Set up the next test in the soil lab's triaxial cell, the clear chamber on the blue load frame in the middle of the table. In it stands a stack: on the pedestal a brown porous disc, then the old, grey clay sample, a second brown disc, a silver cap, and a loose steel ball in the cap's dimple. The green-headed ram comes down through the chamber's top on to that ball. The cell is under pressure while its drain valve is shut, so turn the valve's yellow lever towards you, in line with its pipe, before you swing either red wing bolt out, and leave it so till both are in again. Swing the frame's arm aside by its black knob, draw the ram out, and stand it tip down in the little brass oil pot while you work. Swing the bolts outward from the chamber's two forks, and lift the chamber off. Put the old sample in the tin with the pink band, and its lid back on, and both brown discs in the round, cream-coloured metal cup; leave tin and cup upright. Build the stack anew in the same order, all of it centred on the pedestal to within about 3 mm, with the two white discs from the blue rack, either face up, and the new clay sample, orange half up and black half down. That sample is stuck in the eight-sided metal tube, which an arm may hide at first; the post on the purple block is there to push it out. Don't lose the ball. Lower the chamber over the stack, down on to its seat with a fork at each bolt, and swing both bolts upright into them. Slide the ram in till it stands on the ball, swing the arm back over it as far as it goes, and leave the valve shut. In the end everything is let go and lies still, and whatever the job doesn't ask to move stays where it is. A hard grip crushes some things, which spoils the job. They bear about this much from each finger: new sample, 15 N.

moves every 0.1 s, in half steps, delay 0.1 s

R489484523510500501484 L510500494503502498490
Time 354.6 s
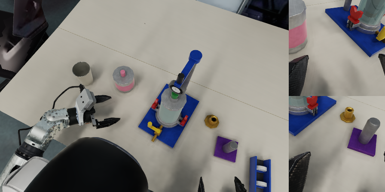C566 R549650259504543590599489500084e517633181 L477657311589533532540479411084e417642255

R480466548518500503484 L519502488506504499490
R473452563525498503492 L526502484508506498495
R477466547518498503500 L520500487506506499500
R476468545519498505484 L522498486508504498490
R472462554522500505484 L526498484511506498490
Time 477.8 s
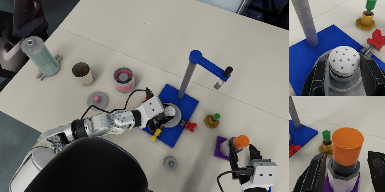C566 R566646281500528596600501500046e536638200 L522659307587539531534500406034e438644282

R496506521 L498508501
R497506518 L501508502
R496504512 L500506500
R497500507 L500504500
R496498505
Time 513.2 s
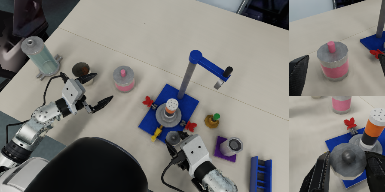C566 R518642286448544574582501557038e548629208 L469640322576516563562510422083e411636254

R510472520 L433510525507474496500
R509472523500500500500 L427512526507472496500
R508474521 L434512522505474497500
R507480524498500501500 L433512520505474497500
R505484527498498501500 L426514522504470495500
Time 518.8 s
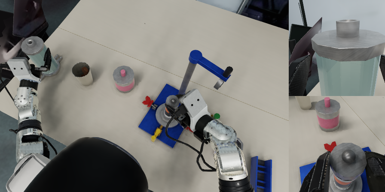C566 R518640311443544569577501564038e548627234 L411643359502488599600501498079e424643273

hold
hold
hold
hold
hold
R500500500500500500516 L500498500502500499472
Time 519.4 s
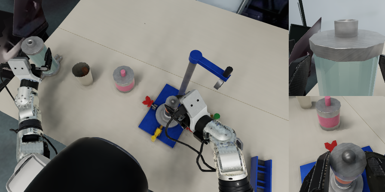C566 R518641311443545568577501564038e548627234 L411643359502488599600501498079e425643273

R500500500500500500516 L500498500502500499472
R500500500500500500511 L500500500500500500483
L498500501500500500487
L498500501500500500487
L497500499500500500487
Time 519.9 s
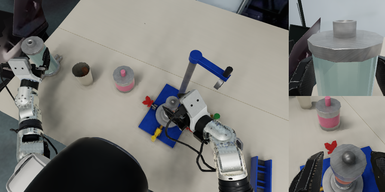C566 R518641311442545569577501564054e548627234 L412643359503487599600501497064e425643273

hold
hold
R511488487 L499484498
R522478475 L499470498
R527468464 L500456500
R522462463 L501444502
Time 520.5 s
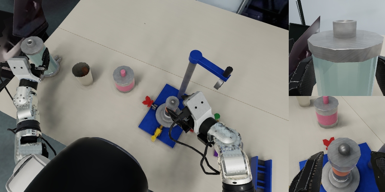C566 R521639309444546569578500563054e550626232 L412643359503491599600501497064e423643272

R517484471501504502500 L501432502509500499490
R512502478502510503500 L502424503511500498490
R509512488504512502493 L502418485511510498490
R512510493506514501493 L504412465509520499490
R510508494506512499500 L505406455511526498490
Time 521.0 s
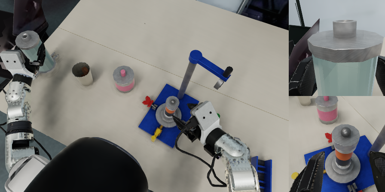C566 R524639303446545571580502560049e551626225 L411635357506493600600501494064e419641268

R512510493504514500500 L528408457511530495490
R512510493504514500500 L544412457511532495490
R513510494504514500500 L545426463511526498490
R509508495506512499493 L555436467512524497490
R509508495506512499493 L566444469512524497490
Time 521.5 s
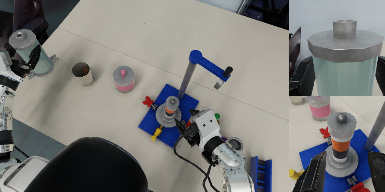C566 R527643301452543577585502552046e549629220 L418623348526493596597500474064e412636260

R510510494504512500500 L571450466510526496490
R510510494504512500500 L572454465508526498490
R510510494504512500500 L572456465508526498490
R509512492504512500500 L572456465508526498490
R510512494506512499493 L573458467507526496490
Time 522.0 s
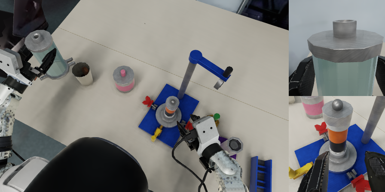C566 R528646299458541581589502545041e547632216 L434616341545492589589500455064e411635258

R510512494506512499493 L575460466507526496490
R510512494504512500500 L573462467507524496490
R509510492504512500500 L572462465507526496490
R509512492504512500500 L572462465505526497490
R509512492504512500500 L572462465505526497490
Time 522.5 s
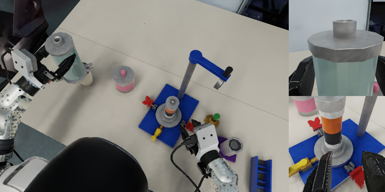C566 R530650297465539585593502537034e545634212 L450611334562491578578500438064e410634258

R509512492503512498492 L573462467505524497490
R509512492503512498492 L572464468506524494490
R509514492504512500500 L570464469504524495490
R509514492504512500500 L569466467503526493490
R509514492504512500500 L569466467503526493490
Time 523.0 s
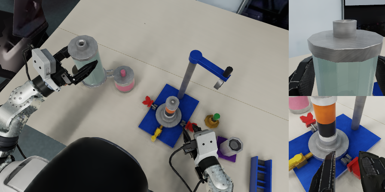C566 R532653295472538589596501529027e542636208 L467606327577491564564502423064e410631264

R510516489502514499500 L568466470503524493490
R510518489503514501493 L570468469501524494490
R510518489502512499493 L570468469501524494490
R506516491504512500500 L568468470501524494490
R508520490502512499500 L568470473500524493490
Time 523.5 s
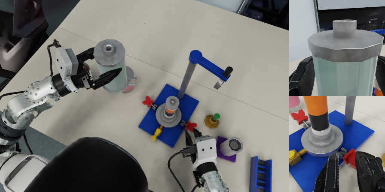C566 R535657293481535592598501520020e539638204 L484601319588490546547503412064e412628274

R507520489503512501500 L569470474499524494490
R507520489500512500500 L567470475499522494490
R507520489501512502493 L566470478498522492490
R506520487501512502493 L568470477496522493490
R506520487501512502500 L567472480496522493490
